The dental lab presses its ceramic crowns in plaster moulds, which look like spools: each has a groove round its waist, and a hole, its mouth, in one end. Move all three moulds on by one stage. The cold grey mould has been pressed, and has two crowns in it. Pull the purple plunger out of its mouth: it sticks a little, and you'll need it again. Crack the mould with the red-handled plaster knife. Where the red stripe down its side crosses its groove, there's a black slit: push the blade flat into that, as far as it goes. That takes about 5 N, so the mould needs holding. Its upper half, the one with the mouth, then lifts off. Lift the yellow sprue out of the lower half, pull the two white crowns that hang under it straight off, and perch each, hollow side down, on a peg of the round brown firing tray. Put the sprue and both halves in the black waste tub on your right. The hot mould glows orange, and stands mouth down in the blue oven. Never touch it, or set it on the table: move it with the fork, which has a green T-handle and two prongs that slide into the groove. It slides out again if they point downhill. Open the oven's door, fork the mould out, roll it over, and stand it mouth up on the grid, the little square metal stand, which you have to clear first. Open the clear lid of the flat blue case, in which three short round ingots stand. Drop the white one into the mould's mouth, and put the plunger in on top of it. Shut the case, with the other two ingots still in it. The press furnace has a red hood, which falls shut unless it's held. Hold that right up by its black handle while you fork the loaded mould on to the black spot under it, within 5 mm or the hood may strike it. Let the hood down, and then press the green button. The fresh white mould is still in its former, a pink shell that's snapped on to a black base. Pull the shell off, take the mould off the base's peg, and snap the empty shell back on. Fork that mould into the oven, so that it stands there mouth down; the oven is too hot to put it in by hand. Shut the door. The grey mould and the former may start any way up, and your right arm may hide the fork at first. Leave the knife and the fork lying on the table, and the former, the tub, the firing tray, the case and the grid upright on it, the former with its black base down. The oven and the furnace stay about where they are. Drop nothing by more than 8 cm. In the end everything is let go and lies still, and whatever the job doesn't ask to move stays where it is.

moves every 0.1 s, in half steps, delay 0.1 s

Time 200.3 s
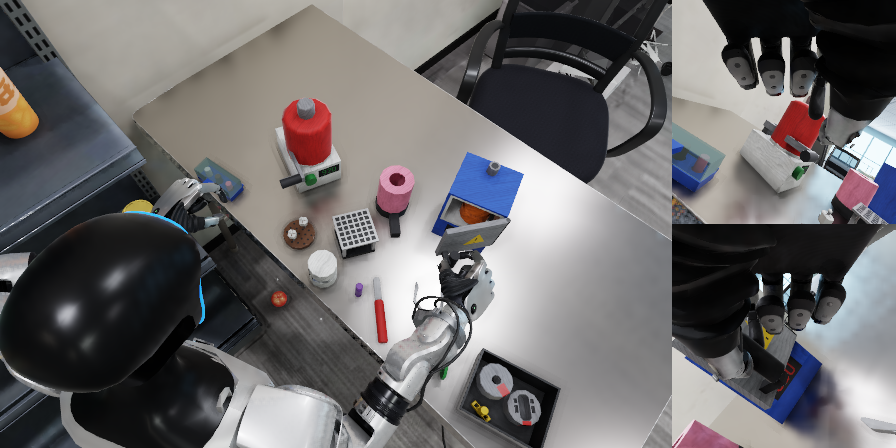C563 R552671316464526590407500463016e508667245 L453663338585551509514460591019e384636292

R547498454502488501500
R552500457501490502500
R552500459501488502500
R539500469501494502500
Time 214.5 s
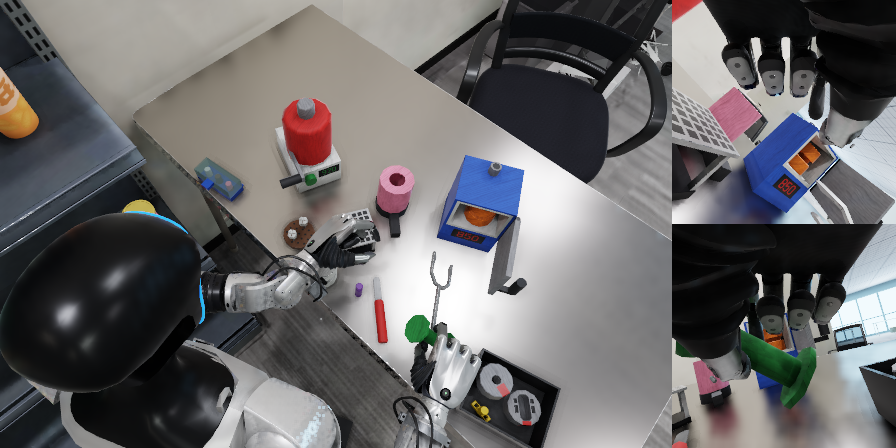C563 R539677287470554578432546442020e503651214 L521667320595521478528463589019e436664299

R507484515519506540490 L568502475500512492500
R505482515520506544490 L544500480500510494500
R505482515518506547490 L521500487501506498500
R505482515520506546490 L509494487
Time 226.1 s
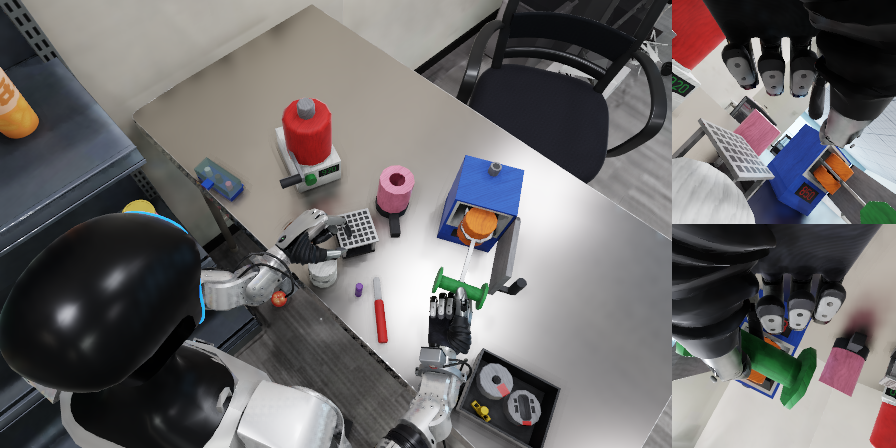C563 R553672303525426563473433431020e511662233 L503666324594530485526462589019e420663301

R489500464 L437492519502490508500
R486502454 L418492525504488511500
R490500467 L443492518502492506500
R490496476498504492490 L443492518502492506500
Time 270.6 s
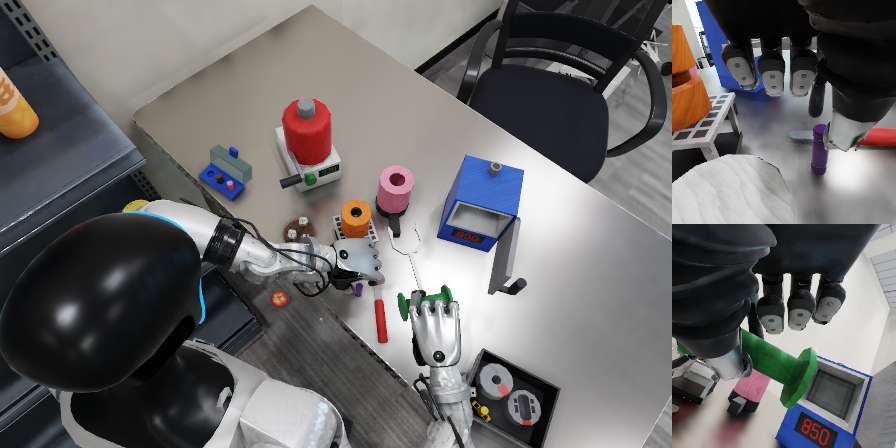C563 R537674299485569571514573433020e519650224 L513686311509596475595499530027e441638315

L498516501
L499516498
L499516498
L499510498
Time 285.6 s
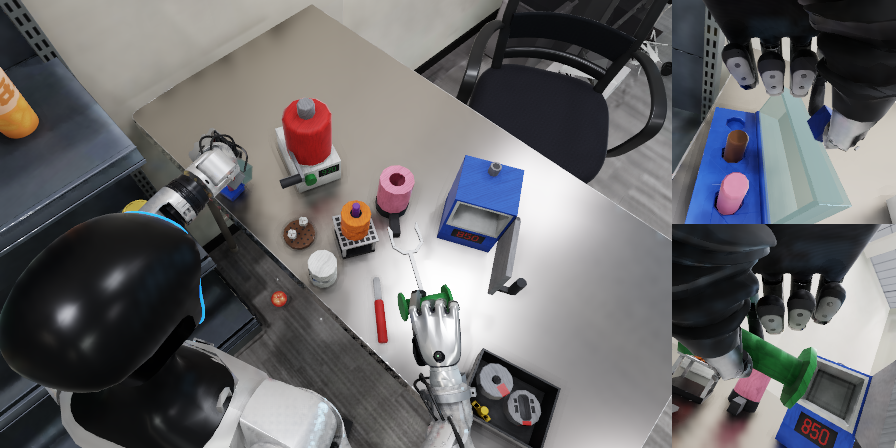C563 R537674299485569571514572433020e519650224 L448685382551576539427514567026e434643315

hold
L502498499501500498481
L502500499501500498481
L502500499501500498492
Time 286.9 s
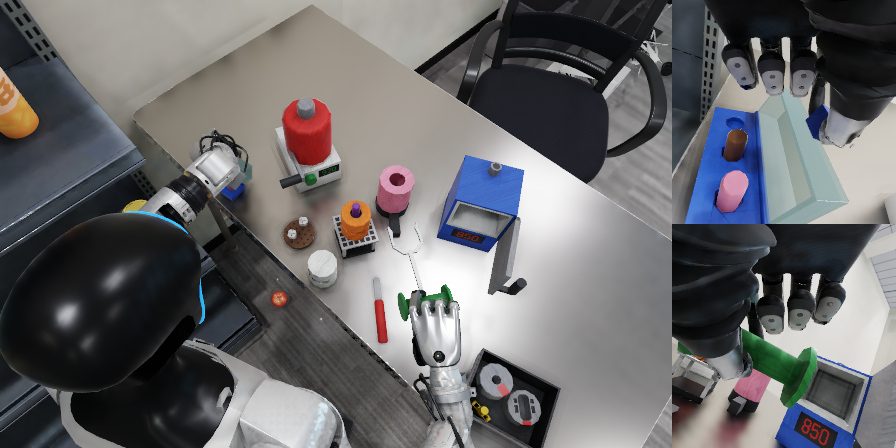C563 R537674299485569571514572433020e519650224 L448684382552575541428513568018e431646314

L493488485532500474500
L490486482533500471500
L488486481535500470500
L488488481537500470500
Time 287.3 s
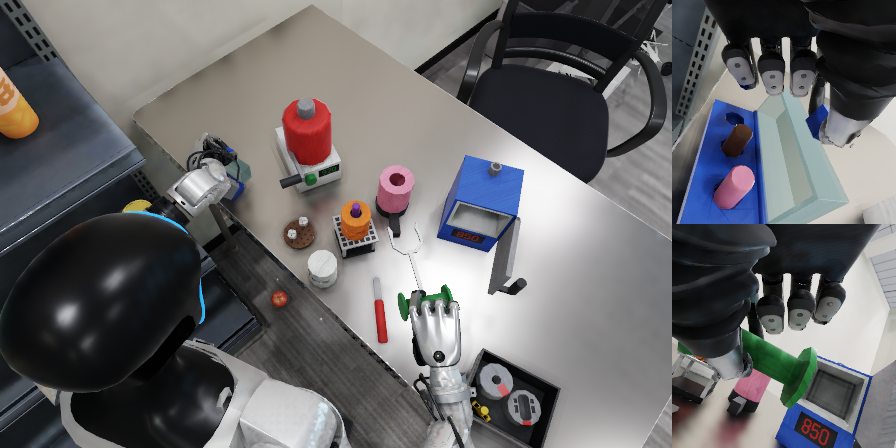C563 R537674299485569571514572433020e519650224 L446683380562555555430508571018e421655309

L488490481536498468500
L486492483536500468500
L486494481537500470500
L484496482537500472500
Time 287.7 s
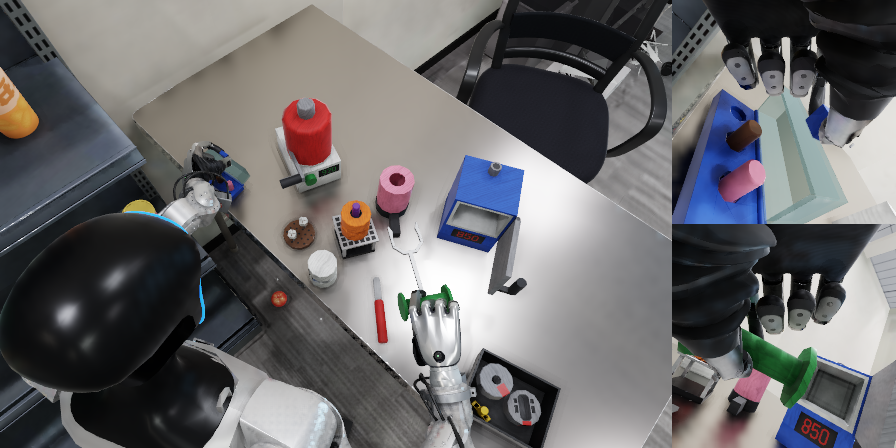C563 R537674299485569571514572433020e519650224 L444682377570530565431505572018e415663301

L484498482539500471500
L486500481537500472500
L488500489526500482500
L488502489523500485500
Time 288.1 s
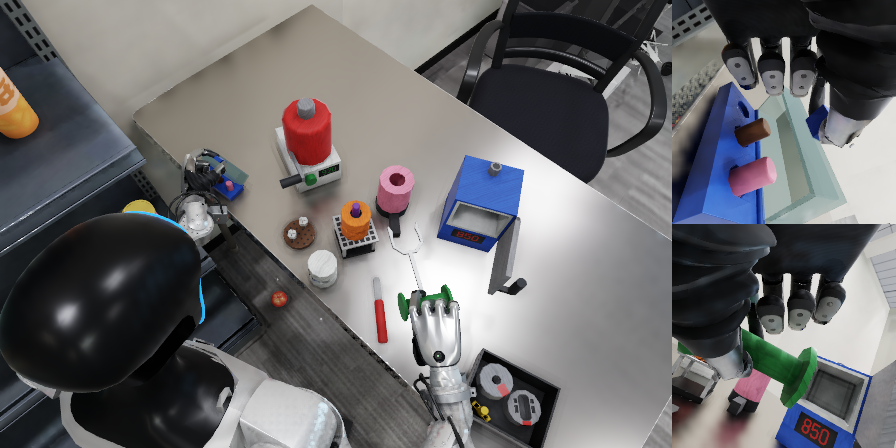C563 R537674299485569571514572433020e519650224 L442681375572504569431501572018e413667295

L488506489524500482500
L490506486526500482500
L487506485526500482500
L487508485526500482500
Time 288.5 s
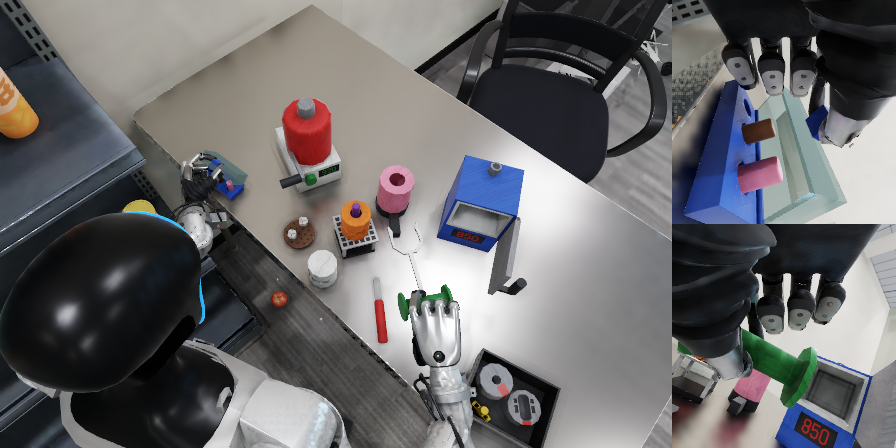C563 R537674299485569571514572433020e519650224 L441682373572486568431498572018e416668293

L490508488521500487500
L491506492511500495500
L496504495
L497504497
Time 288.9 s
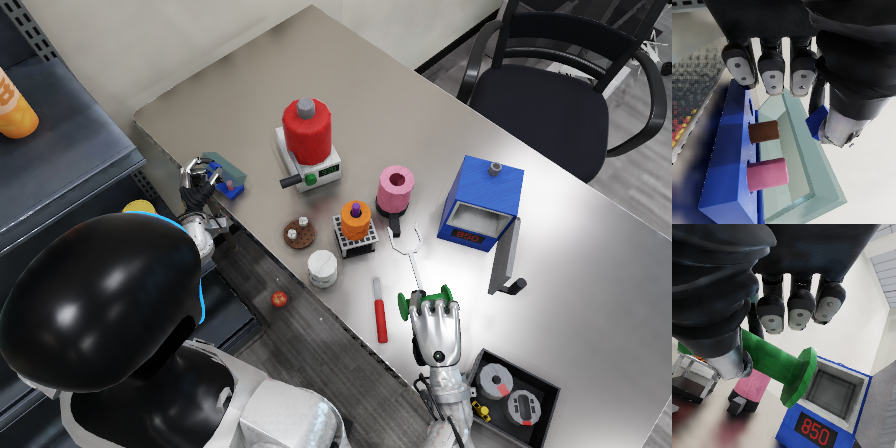C563 R537674299485569571514572433020e519650224 L440682372571475566431496572018e419668294

L497504497
L497504497
L497504497
L497504497
L498504499
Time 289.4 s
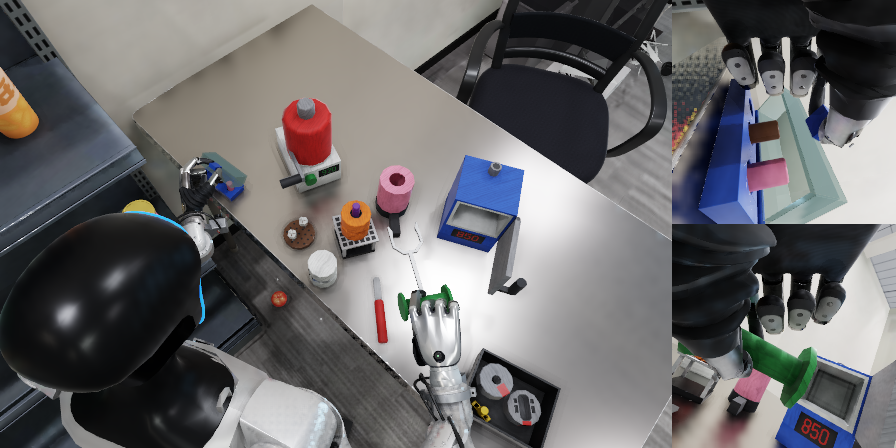C563 R537674299485569571514572433020e519650224 L440682372571475566431496573018e419669294

L498504501
L498504501
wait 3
L500502500500500500517
L500502500500498500517
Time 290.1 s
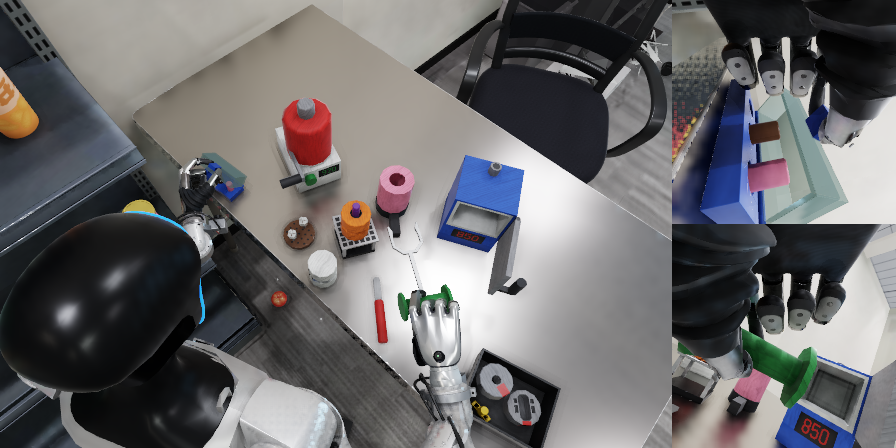C563 R537674299485569571514572433020e519650224 L440682372571476566431496573019e419669294

L500502500500498500510
L502496501
L504496501
L504496501
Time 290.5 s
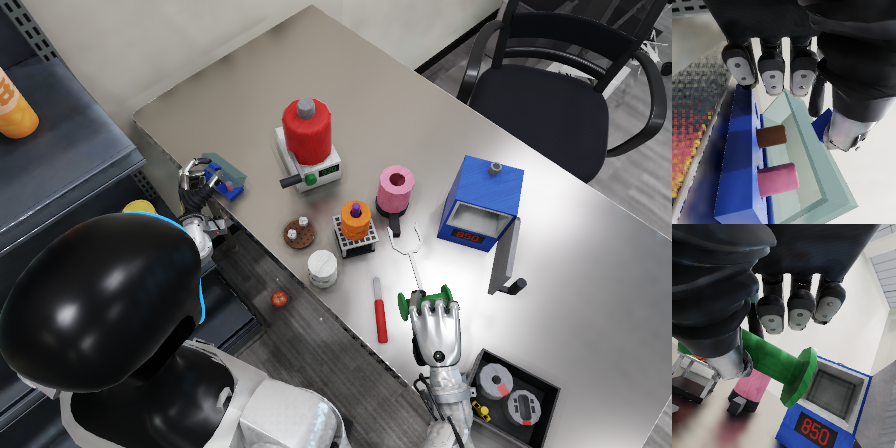C563 R537674299485569571514572433020e519650224 L439683372570477567430496572027e417668293

L507488502494504508500
L507482504489506518500
L512476507483508526500
L515476508480508529500
L510480505478508532500
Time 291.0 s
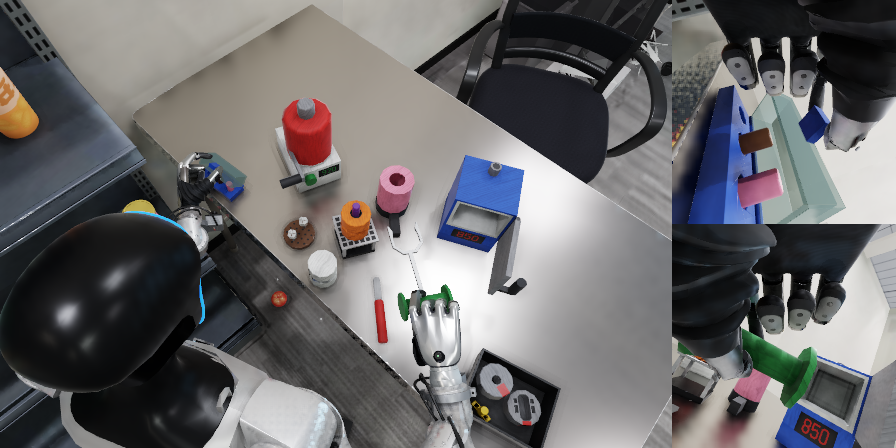C563 R537674299485569571514572433020e519650224 L441680373576492565434491575027e412667293

L509484503476508532500
L504492501476506532494
L502500499475506533494
L500500500477506534492
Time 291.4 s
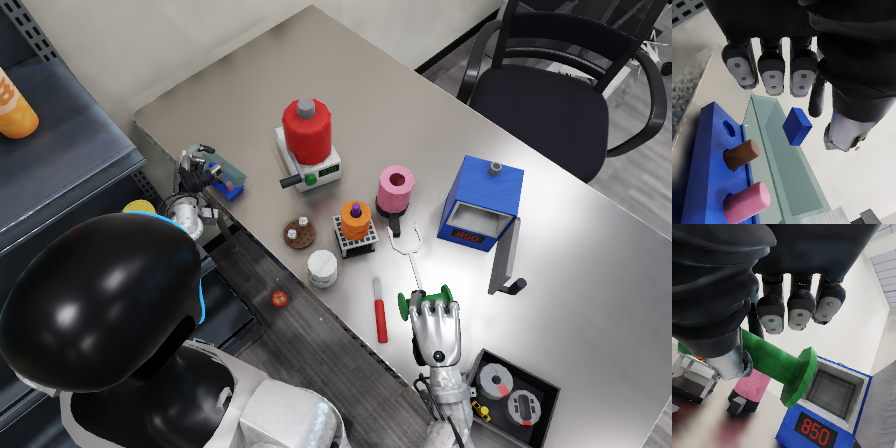C563 R537674299485569571514572433020e519650224 L442678373578517561440489580026e407664295

L498500501477508534495
L498502501477508534493
L496502501477506534495
L496502501477506534494
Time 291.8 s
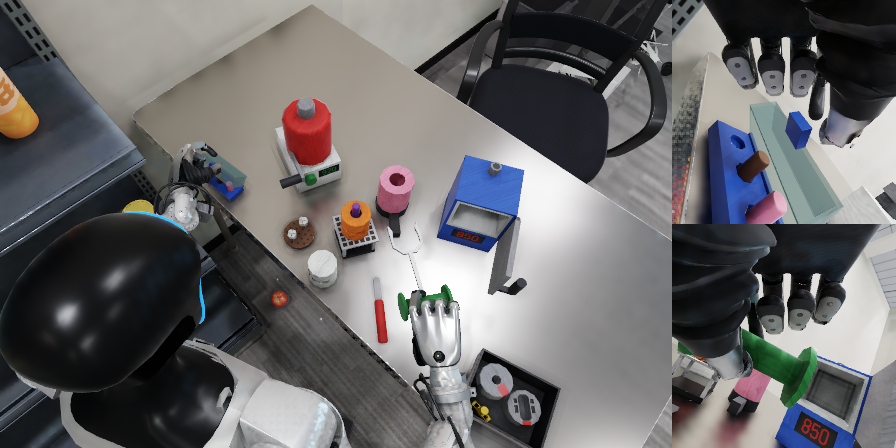C563 R537674299485569571514572433020e519650224 L442678374575541552448488584015e405660299

L494504500477506534500
L494504500477506534500
L496504499478506536500
L494506500479506534491
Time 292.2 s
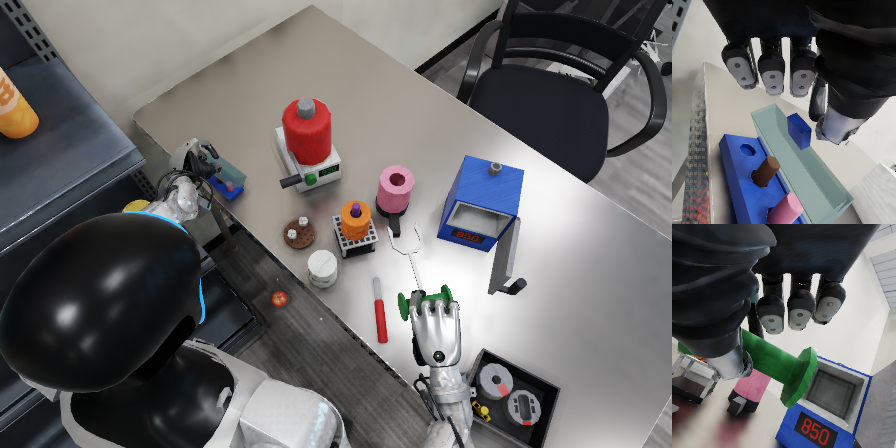C563 R537674299485569571514572433020e519650224 L443679374567562541455490589011e405655304

L489508497482504531491
L481514493489500520500
L474518489497498511500
L470518484501496504500
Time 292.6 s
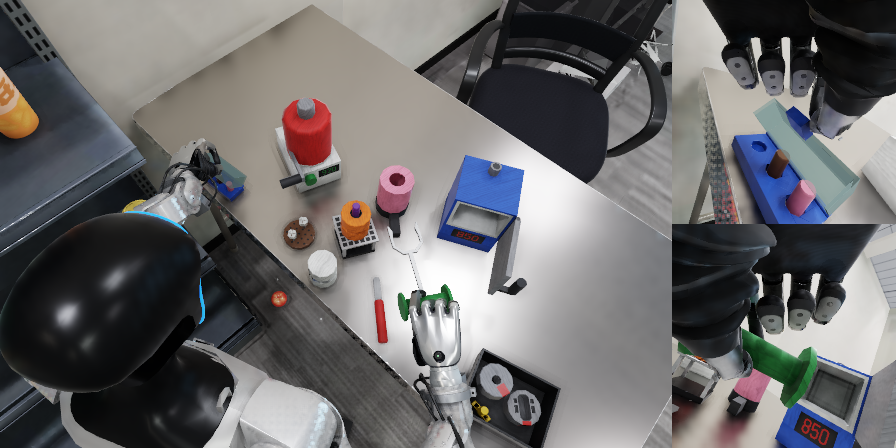C563 R537674299485569571514572433020e519650224 L443682371560573532460493591000e405652306

L468514485503496503500
L471508488504494501500
L480498496504496499500
L484496501504496499500
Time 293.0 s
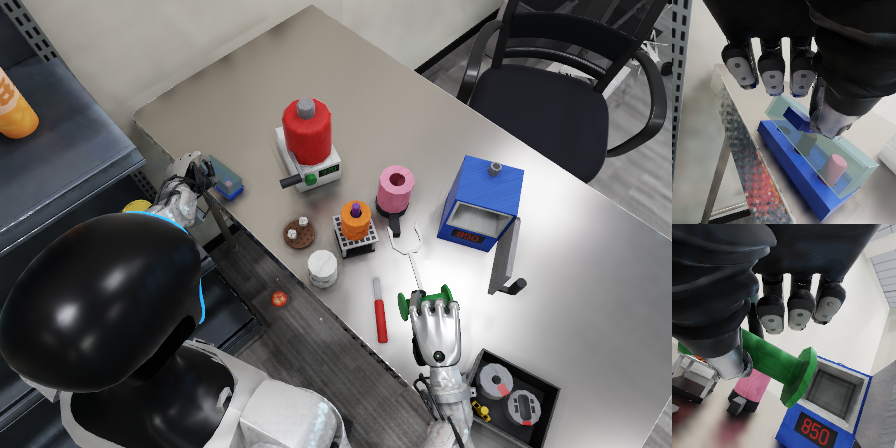C563 R537674299485569571514572433020e519650224 L439685368558575532459492591000e403653304

L484498501
L483504499
L482504497
L484504496
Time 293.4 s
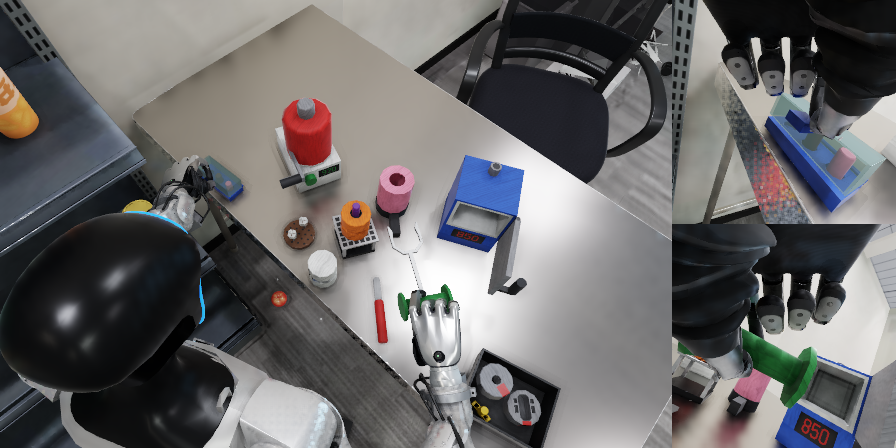C563 R537674299485569571514572433020e519650224 L438687366558575532459492591000e402654303

L485500500
L489496504
L489496504
L489496504
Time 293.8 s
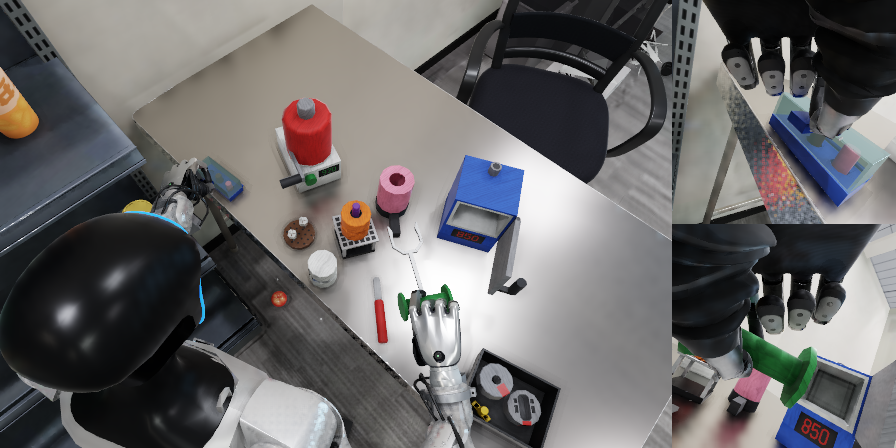C563 R537674299485569571514572433020e519650224 L438687366559574533459492591000e401654302

L489496504
L489496504
L489496504
L491496505
L495498504
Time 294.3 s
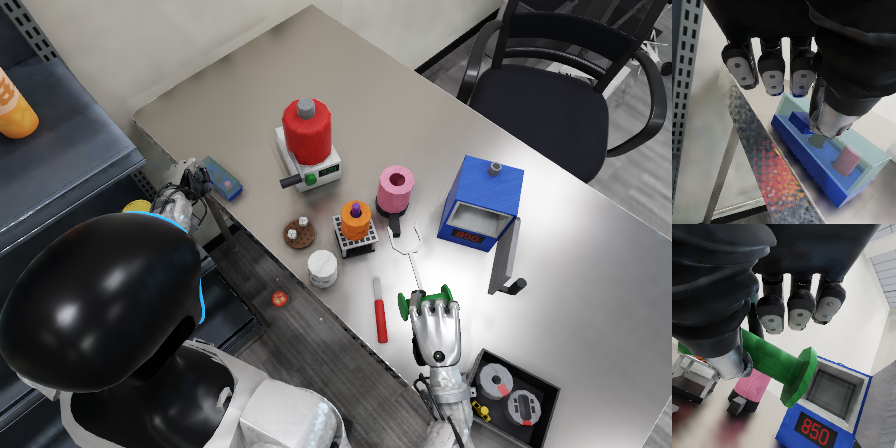C563 R537674299485569571514572433020e519650224 L437687366559574534458492591000e401654301

L497498503
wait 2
R487504491 L498484501
R474506485 L498470501
R463508480501500498490 L517454488501508491500
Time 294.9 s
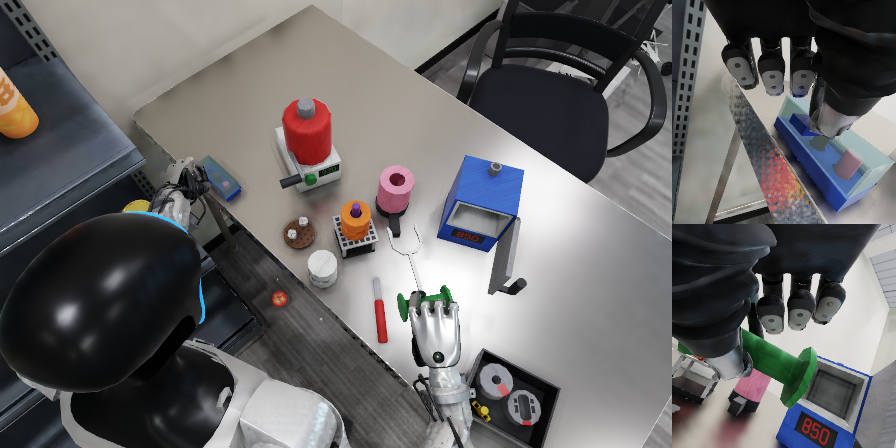C563 R536675297485569571514572432020e518650222 L435686367556575535457490590000e400653301

R460506479 L545450476500520481500
R459506481503500495490 L564454464499530471500
R455504484 L571464457497536470500
R453504489 L574468456498538465500
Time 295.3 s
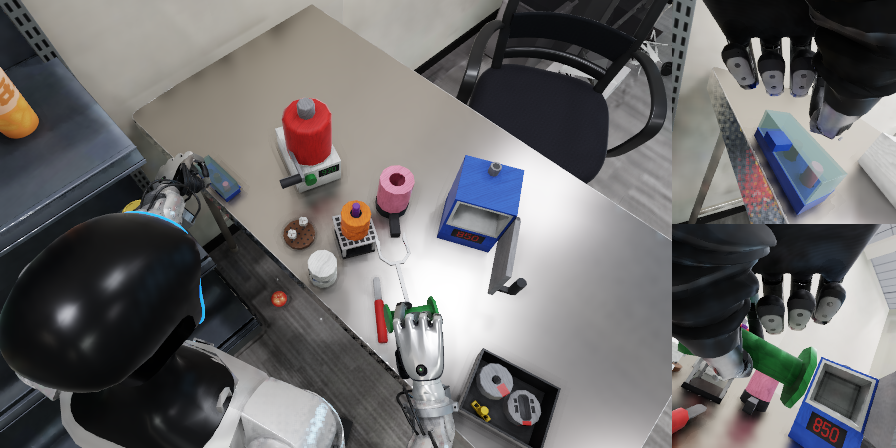C563 R529676294487569571514573433020e513650218 L442678362569567528467495594000e397651301

R451504492 L574468456500538465500
R452506494 L576468454500538465500
R453506496 L574466454500538466500
R458504507 L573468452498538467500
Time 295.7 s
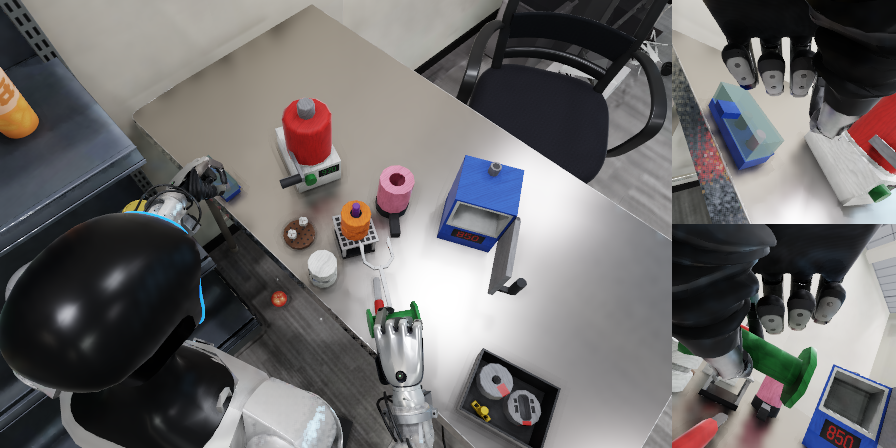C563 R522677292487568572515573433020e508651216 L453674356584553512486499599000e395651298

R465502515 L571470451498538467500
R474502525 L573474450498538465500
R480502529 L573478450498538465500
R486502521 L571486451498536465500
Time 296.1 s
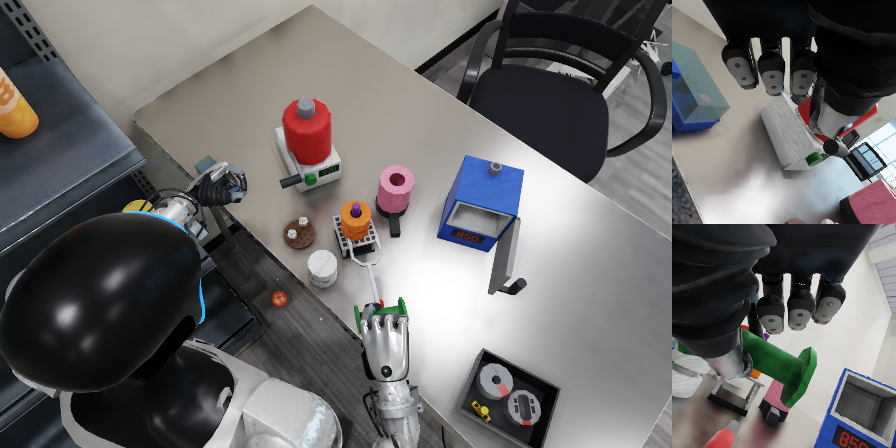C563 R519677296487568572515573433020e507652216 L464670349593537494506500600000e395653297

R488502510 L568494450499536469500
R492500502 L568496450499538469500
R492498502 L568498450499538469500
R492498502 L568498450500538466500
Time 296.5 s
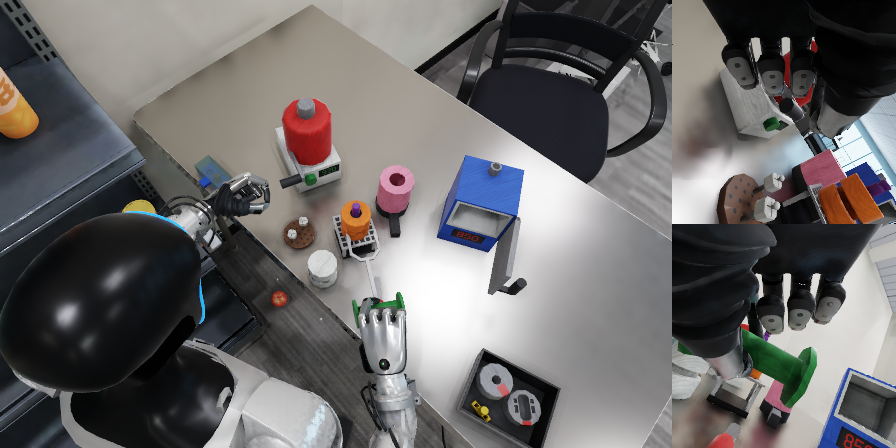C563 R518677297487569572515573433020e507653217 L475670342595520476525499597000e399657297

R492500502 L566496450501538468500
R496500501 L545496463502528479500
L540494467500524481500
L540494467500522481500
